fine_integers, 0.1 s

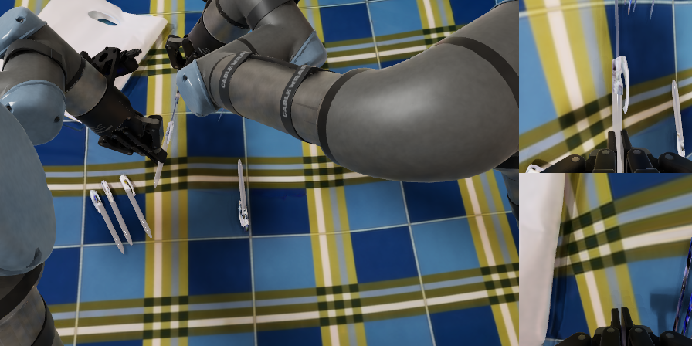R 706 74 35, 11 49 -87, -20 -84 -50, 6. L 537 119 37, -11 -49 -86, -20 -84 50, 7. Camera 2 -2 844, 51 -5 -86, -9 -100 1
70618,7368,3451,-26050,3026,-729,562,53692,11914,3676,25982,-2980,-801,728

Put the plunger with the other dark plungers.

73058,6707,3451,-26045,3024,-716,3,51320,12491,3609,26114,-2872,-778,3
